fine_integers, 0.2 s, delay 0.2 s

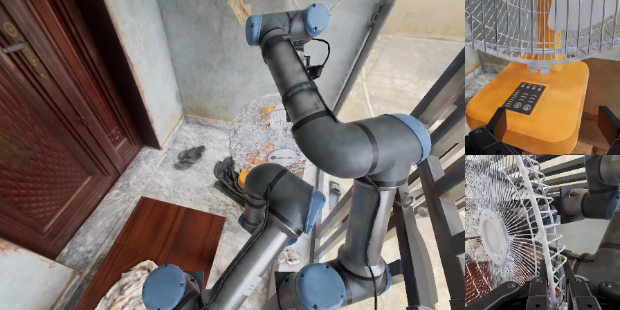R 487 -176 631, -64 -2 -76, -76 5 64, 15. L 478 -180 192, 94 2 -35, 2 -100 0, 88. Camera -103 27 1153, 63 0 -77, 0 -100 0
48696,-17593,63105,17675,-18392,-6233,1490,47784,-17988,19177,-25706,-295,-17776,8759

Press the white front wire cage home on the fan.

49411,-17616,61686,17824,-18539,-6054,33,50305,-17831,18678,-25698,-291,-17753,8760
